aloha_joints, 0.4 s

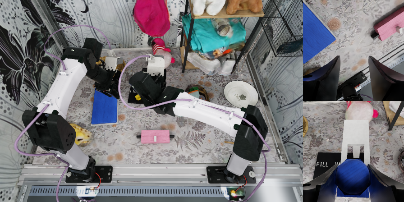R joints 58 102 87 -20 57 32, 350 17 237, 95 -5 -31, -6 -100 -3, 42. L joints -10 97 96 -77 25 12, 296 190 201, 13 -42 -90, -44 -84 33, 42. Camera -117 6 852, 50 3 -86, 1 -100 -3
[-0.179, 1.691, 1.674, -1.342, 0.433, 0.211, 0.46, 1.016, 1.773, 1.514, -0.346, 0.987, 0.565, 0.47]

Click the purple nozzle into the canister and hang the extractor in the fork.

[-0.179, 1.691, 1.674, -1.342, 0.433, 0.211, 0.46, 0.986, 1.800, 1.548, -0.332, 0.967, 0.520, 0.00]
